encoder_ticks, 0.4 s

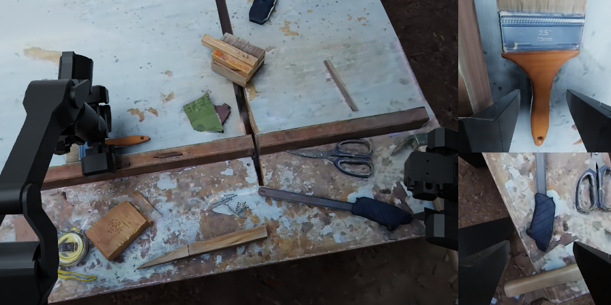R joints -3 96 84 -74 -9 -74, 314 -296 151, 6 16 -98, 95 -31 1, 63. L joints -2 145 129 -64 2 -98, 529 280 26, 17 -5 -99, 98 10 16, 45. Camera 161 42 748, 40 -3 -91, -8 -100 0
2019,3146,2999,1203,1940,1203,63,2021,3703,3519,1316,2071,930,45

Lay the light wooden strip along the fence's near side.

2019,3146,2999,1203,1940,1203,64,2021,3679,3507,1317,2070,929,44
